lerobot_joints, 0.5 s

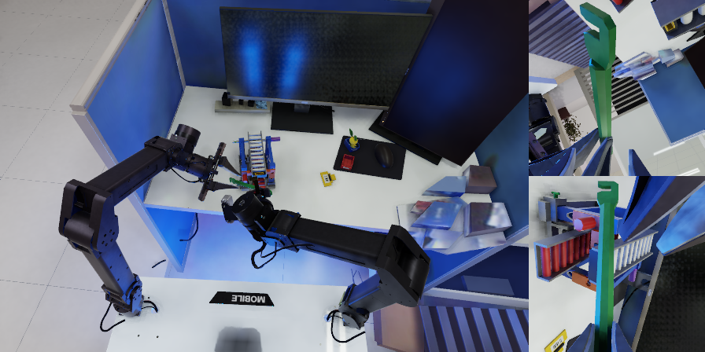R joints 62 83 53 -9 46 -65, 286 -30 187, 87 12 -47, 45 19 88, 10. L joints -21 98 74 -38 56 -90, 313 37 192, -5 -87 -50, 84 -31 44, 30. Camera -171 -44 946, 56 0 -83, 4 -100 3
{"right_j1.pos": 61.9, "right_j2.pos": 82.8, "right_j3.pos": 52.6, "right_j4.pos": -8.8, "right_j5.pos": 45.9, "right_j6.pos": -65.4, "right_grip.pos": 12, "left_j1.pos": -20.8, "left_j2.pos": 97.6, "left_j3.pos": 74.1, "left_j4.pos": -38.4, "left_j5.pos": 56.4, "left_j6.pos": -89.8, "left_grip.pos": 35}

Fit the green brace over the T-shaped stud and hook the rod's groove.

{"right_j1.pos": 61.9, "right_j2.pos": 82.8, "right_j3.pos": 52.6, "right_j4.pos": -8.8, "right_j5.pos": 45.9, "right_j6.pos": -65.4, "right_grip.pos": 0, "left_j1.pos": -21.6, "left_j2.pos": 98.0, "left_j3.pos": 73.6, "left_j4.pos": -36.3, "left_j5.pos": 56.6, "left_j6.pos": -91.5, "left_grip.pos": 33}
